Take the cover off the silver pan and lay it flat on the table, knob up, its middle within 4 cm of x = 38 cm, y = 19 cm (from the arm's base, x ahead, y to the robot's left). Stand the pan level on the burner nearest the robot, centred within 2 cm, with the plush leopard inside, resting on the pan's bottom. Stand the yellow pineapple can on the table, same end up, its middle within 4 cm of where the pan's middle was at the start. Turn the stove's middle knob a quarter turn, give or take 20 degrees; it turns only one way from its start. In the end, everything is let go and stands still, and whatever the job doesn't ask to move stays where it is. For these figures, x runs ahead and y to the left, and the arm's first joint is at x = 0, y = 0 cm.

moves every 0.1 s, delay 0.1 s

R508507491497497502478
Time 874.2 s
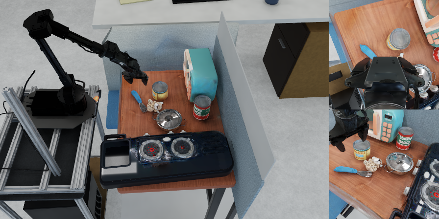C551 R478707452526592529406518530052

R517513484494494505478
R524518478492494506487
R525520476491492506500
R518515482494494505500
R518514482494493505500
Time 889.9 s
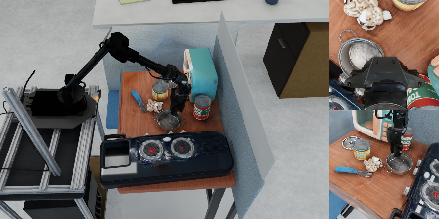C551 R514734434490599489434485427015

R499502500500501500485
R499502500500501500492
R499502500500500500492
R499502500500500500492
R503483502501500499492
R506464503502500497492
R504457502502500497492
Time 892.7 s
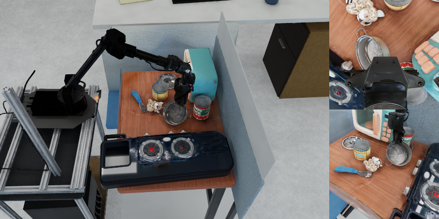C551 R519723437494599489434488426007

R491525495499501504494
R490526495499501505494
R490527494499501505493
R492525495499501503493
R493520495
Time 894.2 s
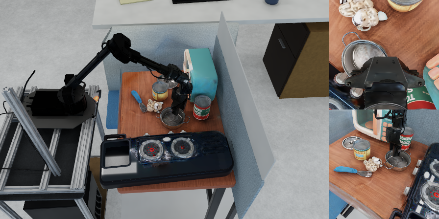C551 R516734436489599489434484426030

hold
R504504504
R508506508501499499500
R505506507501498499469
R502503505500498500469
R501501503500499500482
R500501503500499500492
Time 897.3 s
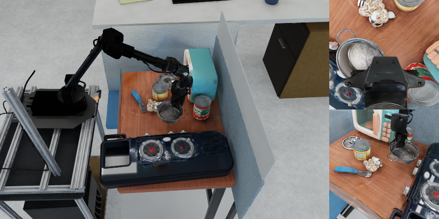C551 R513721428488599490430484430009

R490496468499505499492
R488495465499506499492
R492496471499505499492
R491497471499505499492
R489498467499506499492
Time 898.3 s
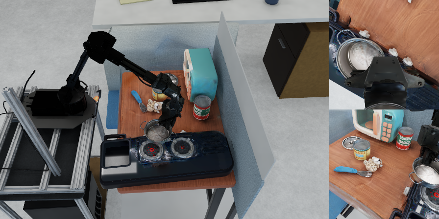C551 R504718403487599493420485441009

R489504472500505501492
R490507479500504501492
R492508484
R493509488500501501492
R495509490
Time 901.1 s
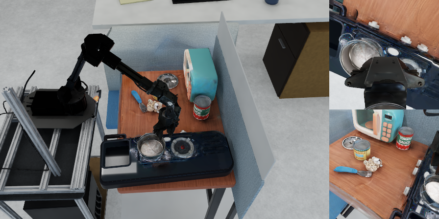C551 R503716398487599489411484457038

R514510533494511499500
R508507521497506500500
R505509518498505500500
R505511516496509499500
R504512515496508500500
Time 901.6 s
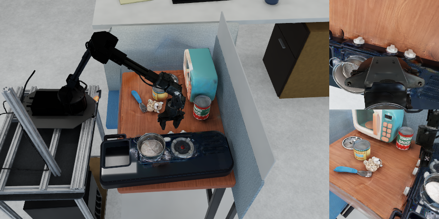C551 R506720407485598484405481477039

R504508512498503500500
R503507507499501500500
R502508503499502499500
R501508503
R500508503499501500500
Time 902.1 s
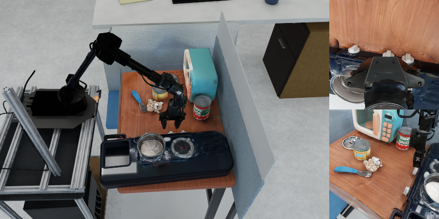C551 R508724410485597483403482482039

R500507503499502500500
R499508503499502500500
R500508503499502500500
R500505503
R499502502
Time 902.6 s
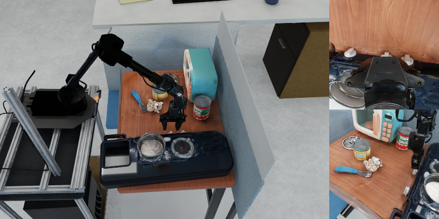C551 R508728410485597482402482487039

hold
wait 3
R499506499
R497511497
R496513497
R495512496500501502500
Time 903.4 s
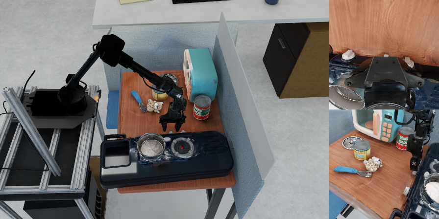C551 R507731410486597481403483486039

R496510496
R497507497
R498507497
R499507497500501499500
R500508496
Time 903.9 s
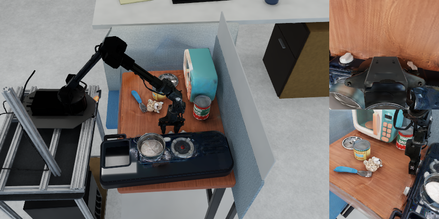C551 R507734410486597481403483486039

R499507496
R498505496500501500476
R500502497500501500476
R498500497500501501486
R498500496500501501488
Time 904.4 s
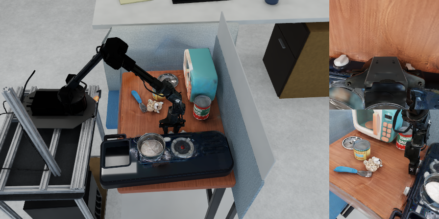C551 R508736410488597481402485485028

R498501496500501500488
R498501496500501500488
R498500497
R498500497
R499500497
R499501498
R499500498
R499500498
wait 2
R500497500502501494490
R501493500503502487490
R500494499503502484490
R500496499503502483490
R500498499503502482490
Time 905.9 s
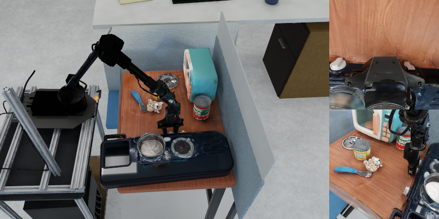C551 R508736410507598484401504485028

R499499498503501482490
R499499499503501482490
R500499499503501483490
R503498499502501484490
R505497500502501484490
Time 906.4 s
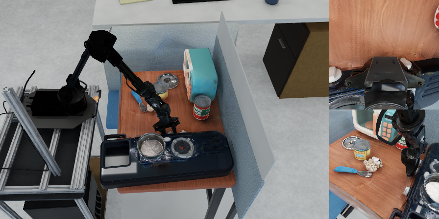C551 R508735410537592488407535486028

R504497500501501490514
R503497499500501496512
R504497500500501498508
R504498501
R504498501
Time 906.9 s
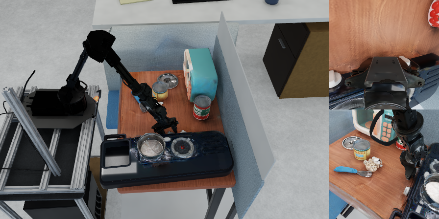C551 R508735410543589489410542488039

R504497501
R506499503499498505500
R508501504498498511500
R505502504497497516500
R503502504497497518500
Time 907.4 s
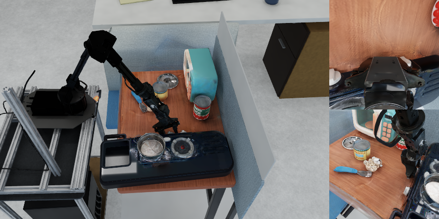C551 R509736410531594488405530487039

R502501504497498519500
R502501504497499518500
R499501503497499517500
R497500502497499516500
R498499503498499509477
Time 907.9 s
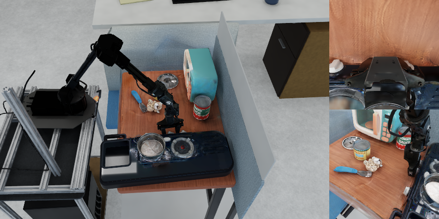C551 R508736410501599484401499486039

R500501503499499503477
R500500503499499501487
R500500503499499501488
R500500503499499502488
R500500503499499502488
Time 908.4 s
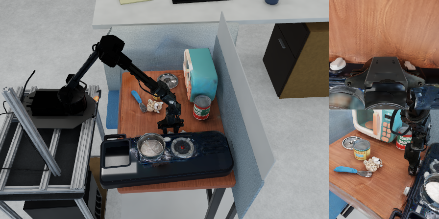C551 R508736410499599484401497486028

R498498501501501494490
R497497499503502487490
R497498498503501483490
R498498498503500483490
R498499498503501483490
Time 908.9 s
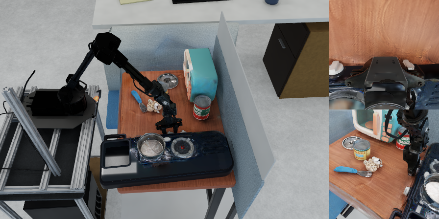C551 R508736410519597486403517486028

R497500498503501483490
R500500499502501484490
R502499499502501485490
R502499499501500491514
R500499499500501497512
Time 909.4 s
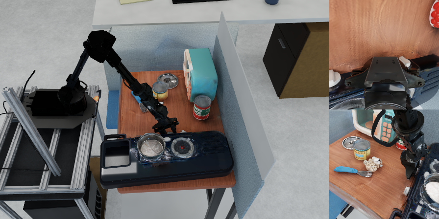C551 R509736410543590489410541487030

R501499500500501499509
R501499499
hold
hold
R503501501499499505500
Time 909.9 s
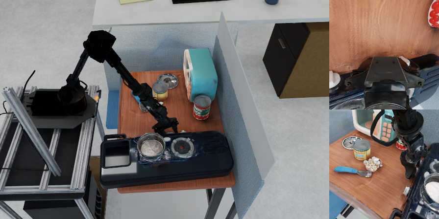C551 R509736410543590489410542487039

R504503503498498512500
R503502503497498517500
R503502503497499518500
R501502502497499518500
R500503502497499518500
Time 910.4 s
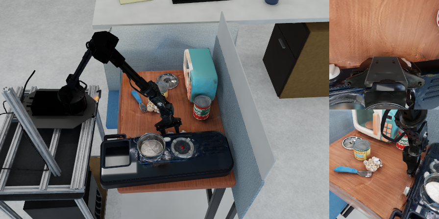C551 R509736410519597486403517485039

R498501501497500517500
R496500501497500516500
R497500501498500510477
R500501501499500503477
R500501501500500501486
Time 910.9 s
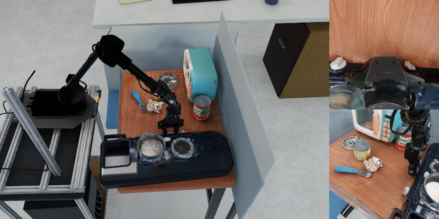C551 R508736410500599483401497485029

R500501501500500501488
R500501501500500501488
R500501501499500501488
R498499500501501495490
R497498498502502489490
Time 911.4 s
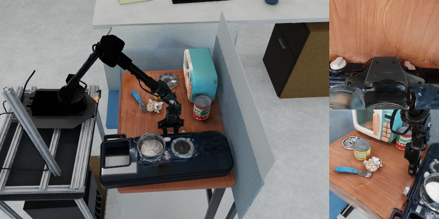C551 R508736410500599483401497485029

R497497497502503489490
R497497497502501488490
R498499498502500485490
R497500497503501483490
R498500497503501482490
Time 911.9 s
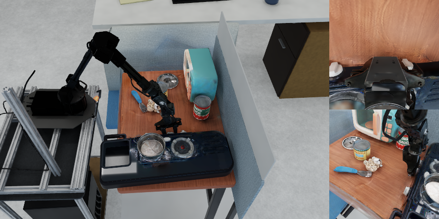C551 R508736410525596486404524486029

R500499498502501483490
R503498498501501484490
R503498499501501491514
R501498498500501497514
R500499499500500499511
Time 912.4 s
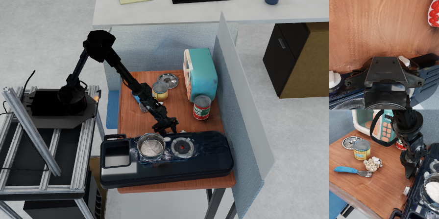C551 R509735410543589489410542488040

hold
R500499498
R501498498
R501498499
R500499499
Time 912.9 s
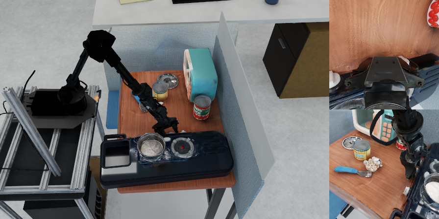C551 R509735410544589489410543487041

hold
hold
hold
R497490501
R493482501
R490479507500499500500
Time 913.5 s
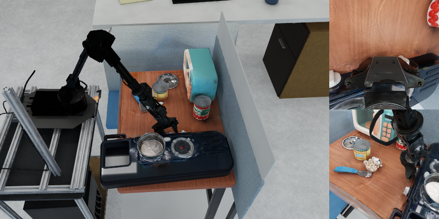C551 R508733410545589488411544487041

R492478511500497500500
R490483523501497504486
R489487532502498506486
R489490541502496507492
R489493544502496508500
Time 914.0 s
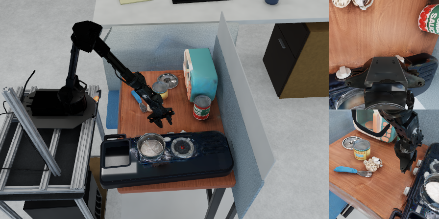C551 R503725418540591490409539489028

R492494537501497507500
R493495537502497507500
R492494540503498508500
R493493541503499507500
R492493542503498507500
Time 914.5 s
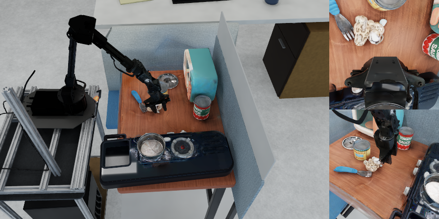C551 R498724434526596494404526490028

R489494542502498509500
R489495540502499509500
R489497538502498509500
R489498535502499508500
R489500530501499508500
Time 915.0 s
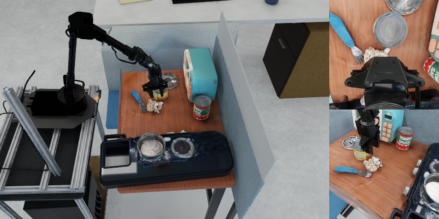C551 R495721450514599498401514492028

R490500526501499507500
R492501517500499505500
R493501514500499505500
R493500513500501505500
R493500512500501505500
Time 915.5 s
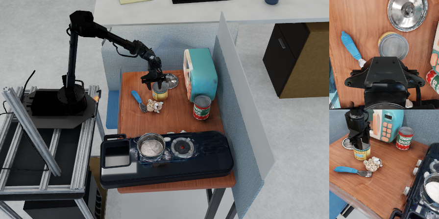C551 R493720458507600500401507492028

R493500511500500504500
R494500511500500504500
R494500510500501504500
R494500510500501504500
R494500508500500503500
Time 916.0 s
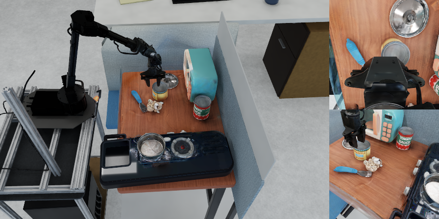C551 R491720461503600501400503494028

R496500506
R497501504
R497501503
R496501502
R496501503
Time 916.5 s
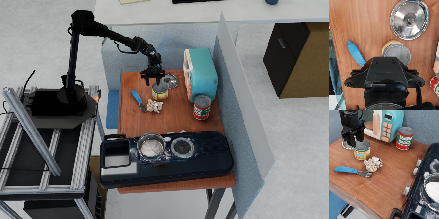C551 R491720462502600501400502494028

R498500502
hold
hold
hold
R497510499500500501500
R495519498500501502500
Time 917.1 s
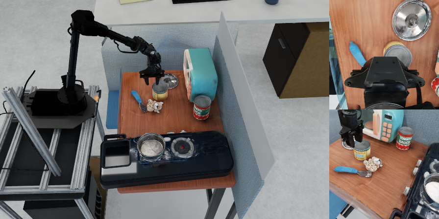C551 R490720463500600501400500494028

R497520499
R500517500500500500500
R501509500501500499471
R500504499500500499471
R500501499500500499485
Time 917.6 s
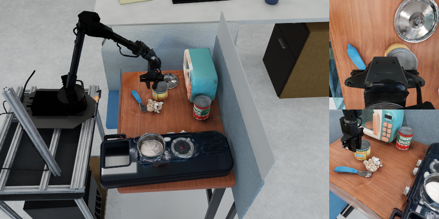C551 R490726463499600501400499495006

R501501499500500499495
R501501500500499499495
R500501500500499499495
R504486502501500498495
R507472503502500496495
R504469501500499497495
R501469498499498499495
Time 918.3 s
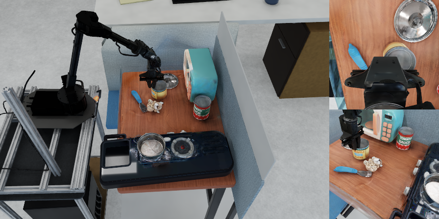C551 R490722463500600501400500495005

R501480500
R502490500
R501496500
R501496499
R501496499
R501496499
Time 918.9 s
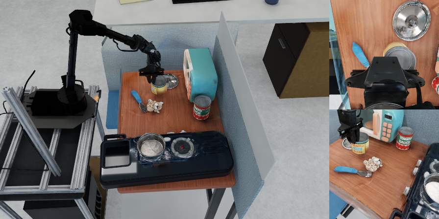C551 R489717463499600501400499495005

R501497499
R501498500
hold
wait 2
R510504489499499501495
R520508480499497502495
